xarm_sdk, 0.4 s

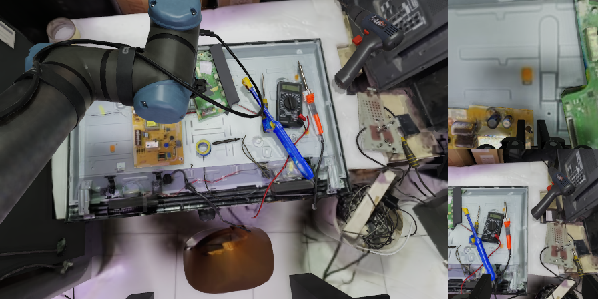R 378 -360 469, 50 0 -87, 1 -100 0, 87. L 601 82 84, 0 9 -100, -3 -100 -9, 14. Camera 316 25 708, 23 -7 -97, -10 -99 5
right.set_servo_cartesian([378.1, -360.5, 468.5, -179.9, -29.7, 0.4])
right.set_gripper_position(845)
left.set_servo_cartesian([600.8, 81.6, 83.8, -174.9, 0.2, -1.5])
left.set_gripper_position(140)

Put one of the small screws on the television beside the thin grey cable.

left.set_servo_cartesian([600.0, 83.2, 78.4, -174.8, 0.2, -1.5])
left.set_gripper_position(128)
